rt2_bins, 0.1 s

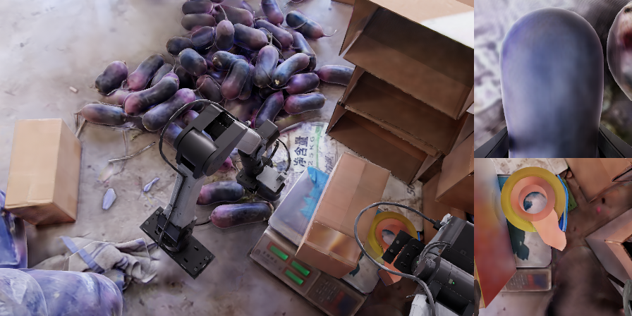R 275 -216 360, 39 3 -92, 8 -100 0, 97. L 297 210 29, 1 -24 -97, -99 -12 2, 54. Camera -92 -48 1213, 32 28 -91, 66 -75 0

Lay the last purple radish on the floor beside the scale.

0 128 128 128 128 128 128 0 128 128 128 128 128 128 219
